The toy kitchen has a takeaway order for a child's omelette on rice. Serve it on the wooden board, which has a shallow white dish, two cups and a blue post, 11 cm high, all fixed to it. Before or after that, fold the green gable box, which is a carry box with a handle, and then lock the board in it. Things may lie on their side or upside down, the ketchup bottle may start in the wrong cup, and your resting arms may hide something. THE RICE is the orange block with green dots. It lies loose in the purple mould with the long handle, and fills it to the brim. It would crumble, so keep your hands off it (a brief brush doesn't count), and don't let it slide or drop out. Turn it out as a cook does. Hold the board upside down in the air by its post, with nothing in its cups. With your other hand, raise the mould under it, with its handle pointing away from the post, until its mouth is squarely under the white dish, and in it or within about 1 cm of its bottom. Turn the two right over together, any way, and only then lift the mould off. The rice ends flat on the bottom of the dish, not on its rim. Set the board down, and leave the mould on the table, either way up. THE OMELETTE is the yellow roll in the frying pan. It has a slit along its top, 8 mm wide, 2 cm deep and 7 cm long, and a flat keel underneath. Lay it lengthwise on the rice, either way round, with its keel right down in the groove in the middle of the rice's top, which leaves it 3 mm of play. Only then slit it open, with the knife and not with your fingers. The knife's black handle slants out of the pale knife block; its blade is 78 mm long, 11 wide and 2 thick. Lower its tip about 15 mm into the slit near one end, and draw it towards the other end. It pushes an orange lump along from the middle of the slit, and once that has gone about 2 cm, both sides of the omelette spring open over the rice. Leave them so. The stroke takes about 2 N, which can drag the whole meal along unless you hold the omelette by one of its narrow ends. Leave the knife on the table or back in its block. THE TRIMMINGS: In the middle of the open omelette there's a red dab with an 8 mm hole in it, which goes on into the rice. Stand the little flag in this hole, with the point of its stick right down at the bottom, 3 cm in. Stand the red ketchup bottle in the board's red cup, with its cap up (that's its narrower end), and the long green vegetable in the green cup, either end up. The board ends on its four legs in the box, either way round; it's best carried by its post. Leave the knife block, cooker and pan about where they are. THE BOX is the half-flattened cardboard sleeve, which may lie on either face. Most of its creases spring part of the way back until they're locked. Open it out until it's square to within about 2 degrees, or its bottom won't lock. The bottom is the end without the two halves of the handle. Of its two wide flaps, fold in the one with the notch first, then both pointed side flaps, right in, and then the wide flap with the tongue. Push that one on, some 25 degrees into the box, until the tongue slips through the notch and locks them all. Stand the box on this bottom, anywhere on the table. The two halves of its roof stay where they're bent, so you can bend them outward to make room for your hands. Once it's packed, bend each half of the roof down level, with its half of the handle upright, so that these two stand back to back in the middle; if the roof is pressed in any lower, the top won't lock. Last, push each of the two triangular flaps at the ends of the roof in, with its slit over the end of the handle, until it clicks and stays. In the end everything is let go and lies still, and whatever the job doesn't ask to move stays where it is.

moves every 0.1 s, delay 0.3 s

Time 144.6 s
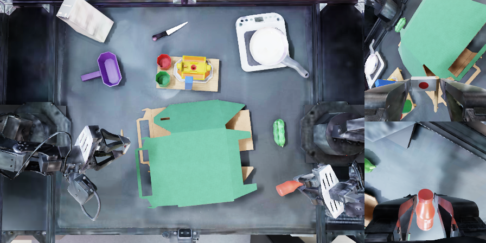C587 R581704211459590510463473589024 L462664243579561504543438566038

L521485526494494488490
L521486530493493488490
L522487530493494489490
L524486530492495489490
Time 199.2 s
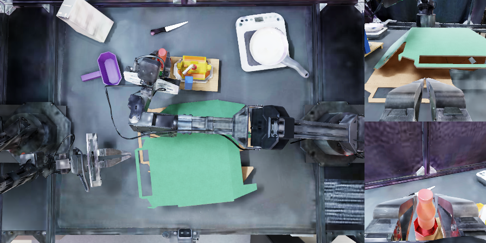C587 R482685309526533591404499528023 L457697234597520509490501600000

hold
hold
hold
hold
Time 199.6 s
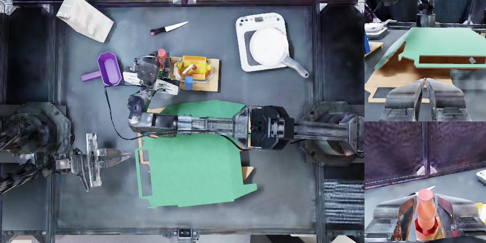C587 R482685308526534591404498528023 L457697234597520509490501600000

hold
R500502501
R500504501
R500506501
R500507501
R501508501
R501509500
R501510501
R502510501
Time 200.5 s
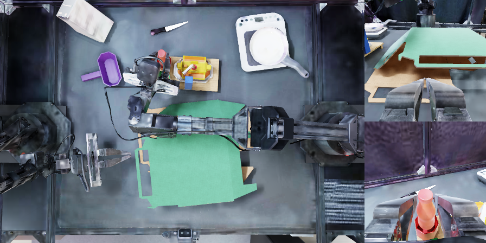C587 R482685308525534591404498528023 L457697234597520509490501600000

R501508501
R502508502
R502505502
R502504502
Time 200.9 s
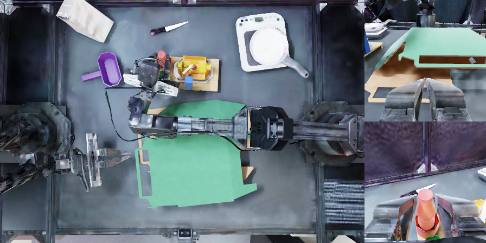C587 R482687308525534591404498527023 L457697234597520509490501600000

R502503502
R501502502
hold
hold
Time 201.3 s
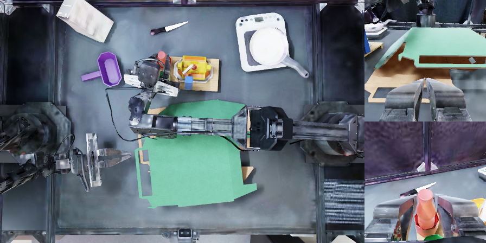C587 R482688308525534591404498527023 L457697234597520509490501600000

hold
hold
hold
hold
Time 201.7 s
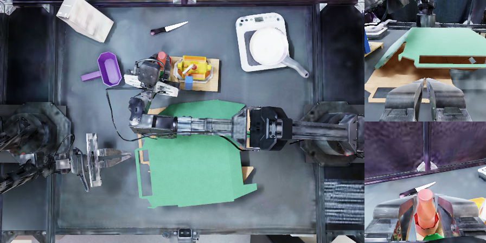C587 R482689308525534591404499527023 L457697234597520509490501600000

hold
R500502500
R500504501
R500506501
R500509501
R500507500
R500505501
R501506500
R500506500
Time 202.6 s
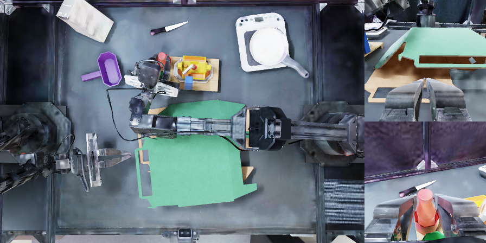C587 R482690308525534591404498527023 L457697234597520509490501600000

R501505500
R501503500500500500522
R501501500500500500522
R501501500500500500516
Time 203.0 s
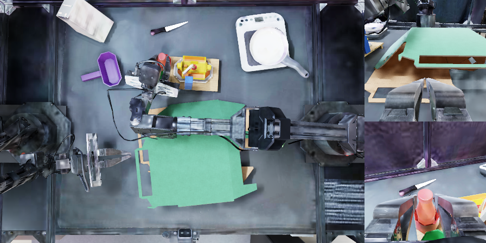C587 R482692308525534591404498527023 L457697234597520509490501600000

hold
hold
hold
R500498501
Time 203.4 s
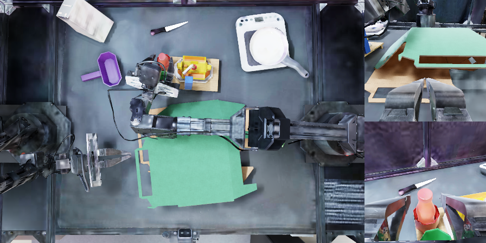C587 R482693308525533591404498527043 L457697234597520509490501600000

R499497500
R499497500
R500498501
R499497500
R499498500
R499497500
R500499501
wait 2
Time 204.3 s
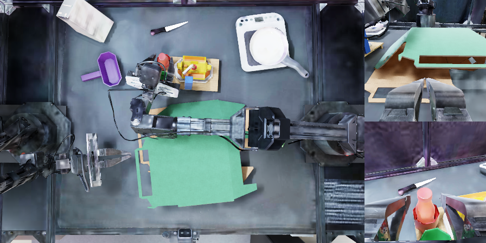C587 R482693308525534591404498527043 L457697234597520509490501600000

R497491489
R493481477
R496470475496498500500
R499467475491497501500
R511468489484496502500
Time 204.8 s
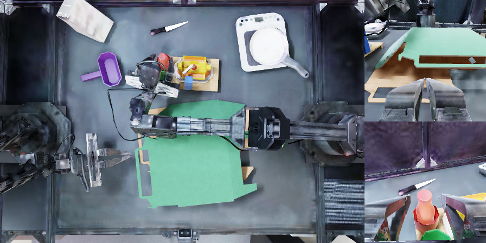C587 R482689307526534590404497529043 L457697234597520509490501600000

R524473502480496503500
R533483509478495502511
R540490513478496502511
R529497508485498501506
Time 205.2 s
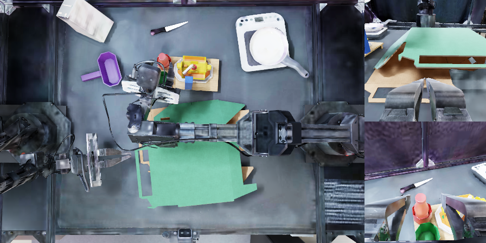C587 R483680301523545586403500525043 L457697234597520509490501600000

R529501502486497501500
R534504497483496500500
R530501497486497501500
R534502498486498501500
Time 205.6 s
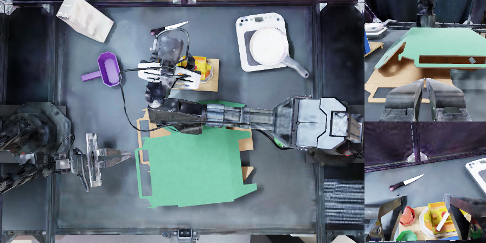C587 R495676305518565574402503521053 L457697234597520509490501600000

R538506495484497500500
R535505494485497501500
R536507492485498500500
R539509489484497500500
